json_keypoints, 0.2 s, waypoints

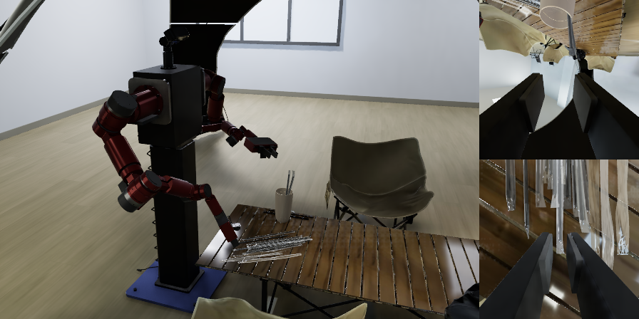R 399 -228 42, 34 25 -91, 59 -81 -1, 14. L 425 218 286, 75 -63 -21, 61 78 -16, 31. Camera 952 -1674 976, -32 88 -34, 94 34 0
{"right": {"points": [357.8, -258.7, 151.1, 388.6, -214.5, 42.5, 408.6, -242.1, 42.3]}, "left": {"points": [335.2, 292.8, 310.9, 440.7, 237.4, 281.9, 410.1, 197.9, 290.1]}}

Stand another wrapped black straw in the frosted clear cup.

{"right": {"points": [371.8, -246.5, 137.0, 402.9, -202.7, 28.3, 423.4, -230.6, 28.4]}, "left": {"points": [335.3, 292.9, 311.0, 440.4, 237.0, 282.1, 410.5, 198.6, 290.1]}}
